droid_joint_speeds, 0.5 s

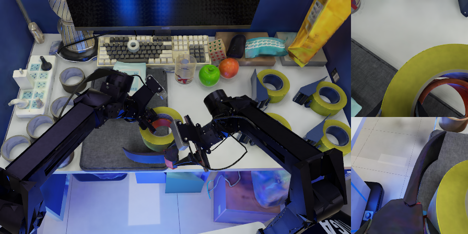R joints 13 95 67 -55 -54 -81, 277 -104 139, -11 81 -58, 99 10 -5, 44. L joints -36 123 107 -37 22 21, 418 -68 141, 21 -64 -74, -91 -41 9, 29. Camera -14 -3 858, 49 -15 -86, -20 -98 6

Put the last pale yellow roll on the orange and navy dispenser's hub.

[0.00, 0.00, 0.00, 0.00, 0.00, -0.02, 1.00, 0.00, -0.01, 0.00, 0.00, 0.01, 0.01, 0.50]
